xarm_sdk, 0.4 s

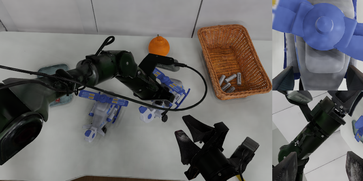R 201 -92 271, 83 50 -24, -37 18 -91, 45. L 338 -45 131, 5 -49 -87, -48 -78 41, 55. Camera 16 0 761, 48 4 -88, 7 -100 0
right.set_servo_cartesian([201.1, -92.3, 271.2, -105.0, 19.7, -64.3])
right.set_gripper_position(386)
left.set_servo_cartesian([338.4, -45.2, 130.9, 154.7, -16.0, -24.1])
left.set_gripper_position(467)

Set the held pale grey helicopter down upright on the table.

right.set_servo_cartesian([201.0, -92.2, 271.1, -105.0, 19.8, -64.3])
right.set_gripper_position(387)
left.set_servo_cartesian([336.9, -59.4, 94.9, 178.2, -20.9, -45.5])
left.set_gripper_position(121)
